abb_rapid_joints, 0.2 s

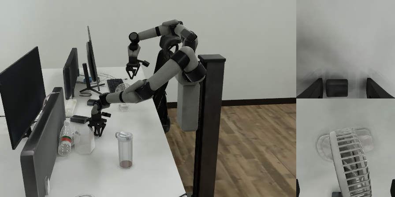R joints -105 82 -103 -86 -43 -70 -33, 306 -413 240, 1 -1 -100, 33 94 0, 80. L joints -53 7 -68 -64 -30 10 -72, 546 -25 12, 0 1 -100, -78 63 1, 38. Torso joints 600. Base. Camera 466 1736 864, -11 -93 -34, -99 12 0
T_ROB_R: MoveAbsJ [-105.1,82.0,-102.6,-86.4,-42.6,-70.2,-32.6], vmax, fine, tool0;
T_ROB_R: g_MoveTo 79.6;
T_ROB_L: MoveAbsJ [-53.3,6.6,-67.8,-63.7,-29.8,9.9,-72.3], vmax, fine, tool0;
T_ROB_L: g_MoveTo 38.0;
Set_torso [600.0];
Set_base [0.0,0.0,0.0];

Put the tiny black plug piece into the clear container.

T_ROB_R: g_MoveTo 80.7;
T_ROB_L: MoveAbsJ [-53.3,6.5,-67.8,-63.6,-29.8,9.9,-72.3], vmax, fine, tool0;
T_ROB_L: g_MoveTo 32.2;
